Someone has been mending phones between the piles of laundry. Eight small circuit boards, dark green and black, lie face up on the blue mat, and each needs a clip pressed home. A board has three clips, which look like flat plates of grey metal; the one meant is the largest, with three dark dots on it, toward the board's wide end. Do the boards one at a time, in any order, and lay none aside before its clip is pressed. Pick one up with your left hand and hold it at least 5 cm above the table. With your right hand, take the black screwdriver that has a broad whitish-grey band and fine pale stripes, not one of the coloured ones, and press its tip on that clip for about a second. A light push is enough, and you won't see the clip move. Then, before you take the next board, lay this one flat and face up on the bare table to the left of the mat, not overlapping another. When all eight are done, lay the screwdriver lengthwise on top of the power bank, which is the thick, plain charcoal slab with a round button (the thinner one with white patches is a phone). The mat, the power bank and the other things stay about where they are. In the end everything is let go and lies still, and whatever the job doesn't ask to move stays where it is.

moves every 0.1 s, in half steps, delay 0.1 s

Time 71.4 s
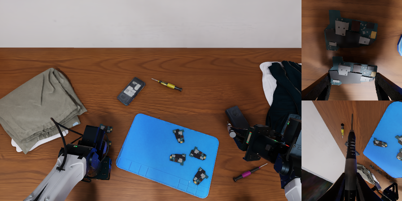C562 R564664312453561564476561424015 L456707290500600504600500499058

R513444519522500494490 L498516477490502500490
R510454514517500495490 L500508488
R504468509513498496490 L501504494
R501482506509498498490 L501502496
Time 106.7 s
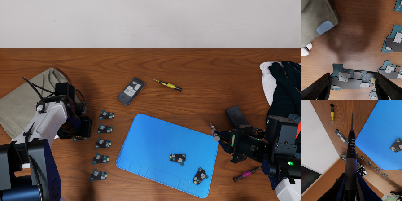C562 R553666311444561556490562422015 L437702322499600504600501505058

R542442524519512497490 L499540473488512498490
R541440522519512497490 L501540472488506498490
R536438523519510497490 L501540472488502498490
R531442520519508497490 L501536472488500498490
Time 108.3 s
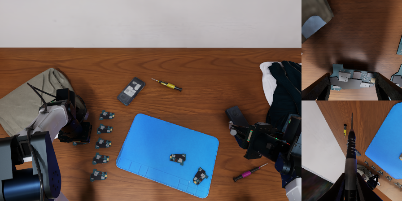C562 R565661314454560566477564426015 L436709320499600501600501498058

R502472509511498498490 L502504492
R501486504506498499490 L501502496
R500494502
hold
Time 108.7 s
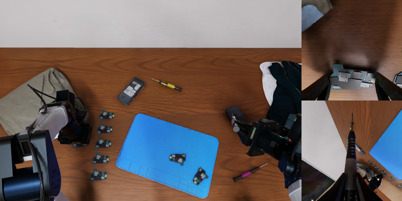C562 R566657315454557569478568430015 L435710319500600499600500499058

hold
hold
hold
L502500500500500500519
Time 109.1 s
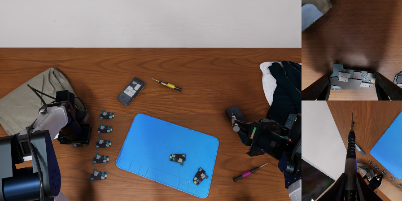C562 R566657315454556569478568430015 L435710319500600499600500498058

L502498500500498500519
L504468501500498500512
L506440501
L539416508506502501500
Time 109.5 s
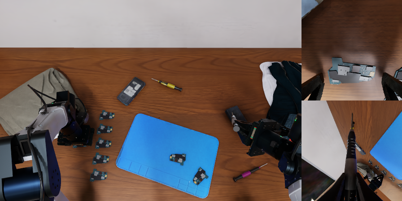C562 R566657315454556569479568430015 L436710316501600494600499498075

L573396524518502503500
L602390521520504504500
L611394517518500501500
L599410515516496501500
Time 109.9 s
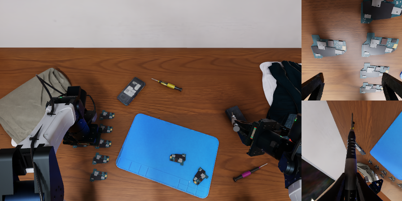C562 R566657315454556569479568430015 L447697313500600492600500493075

L589422515516494501500
L583430512515492499500
L588444509515494499500
L592456507516494499500
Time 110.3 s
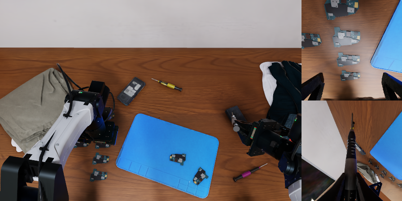C562 R566657315454556569479568430015 L463688312498600493600502491075

L595466504515494497500
L566468506513492496500
L566476506511492496500
L577482504511496498500
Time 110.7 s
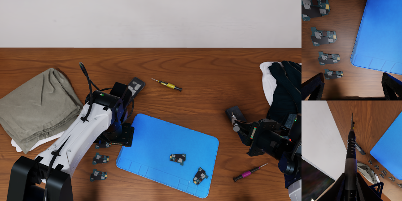C562 R566657315454556569479568430015 L473687310498600495600501491075

L594488500511498498500
L568490505509496498500
L568494505509494498500
L580498507509496498500
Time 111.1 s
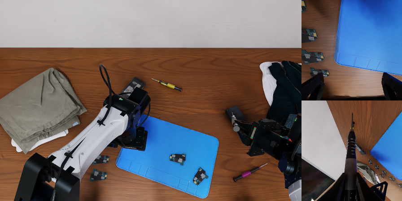C562 R566657315454556569479568430015 L484688308497600495599502489075

L597502504509498498500
L572498508509496498500
L570498505509494496500
L580500505509496496500
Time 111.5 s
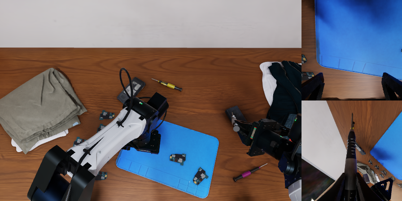C562 R566657315454556569479568430015 L494691306496600495599503488075

L598506500509498496500
L575502504509498496500
L573504504509496496500
L581506503509498494500
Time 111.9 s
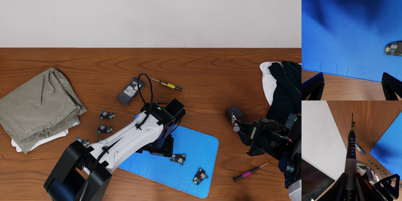C562 R566657315454556569479568430015 L504694304496600496599504487075

L598514498509500494500
L574506498507498495500
L571510499507496495500
L575512504507496495500
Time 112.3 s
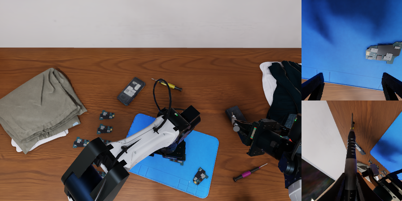C562 R566657315454556569479568430015 L515698303496600496599504486075

L579516501507500495500
L572516497507500495500
L553502502507498493500
L540504506507498493500
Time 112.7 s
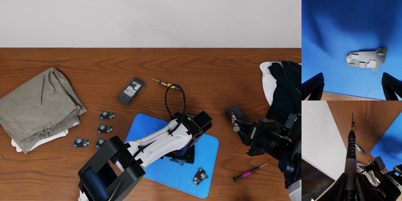C562 R566657315454556569479568430015 L523703302495600496599504485075

L529508508507498493500
L525514507505498495500
L518514501
L515516499
